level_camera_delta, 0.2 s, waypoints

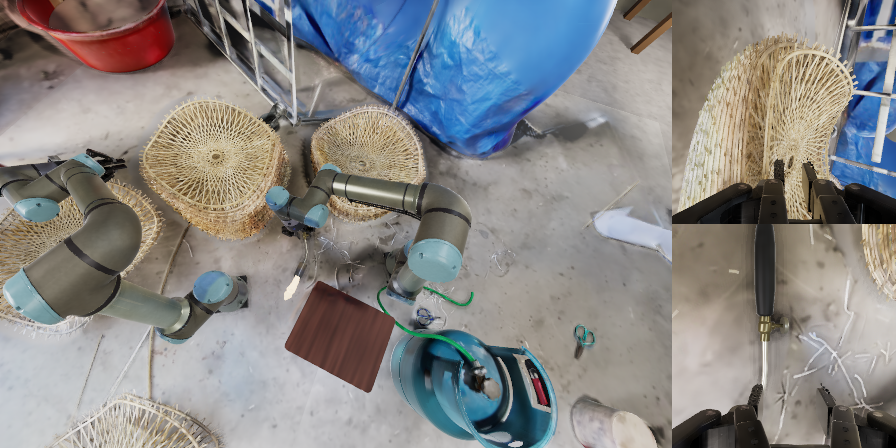R -40 1009 366, 26 96 -4, 95 -25 17, 46. L -723 848 564, 53 55 65, 20 -83 53, 17. Camera 1164, 9 92 38, 100 -9 0

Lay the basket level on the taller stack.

done
